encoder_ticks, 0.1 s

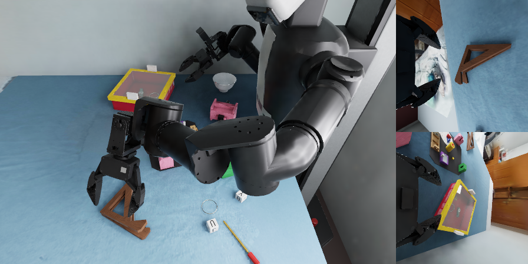R joints 18 -8 -27 -154 17 69 59, 384 -328 114, 80 23 -56, 30 -95 3, 92. L joints 82 128 69 -104 -32 41 -89, 540 371 119, 23 50 -84, -95 32 -7, 92. Camera 315 703 724, -1 -73 -68, -100 1 0
2254,1960,1739,294,2241,2837,2721,92,2986,3505,2836,870,1684,2515,1032,92

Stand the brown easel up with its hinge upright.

2254,1960,1739,294,2241,2837,2721,92,3040,3646,2838,984,1666,2476,1014,92
